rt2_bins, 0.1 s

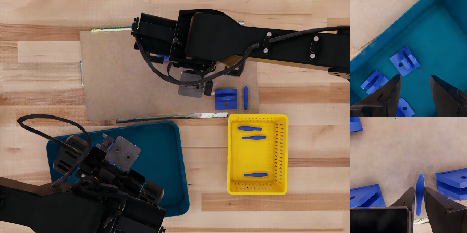R 100 -37 35, 2 4 -100, 17 98 5, 8. L -106 102 111, 16 -9 -98, -53 -85 -1, 30. Camera 3 1 857, -3 0 -100, -1 -100 0

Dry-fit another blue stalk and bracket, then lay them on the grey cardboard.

0 128 128 124 125 129 137 255 128 128 128 128 128 128 161
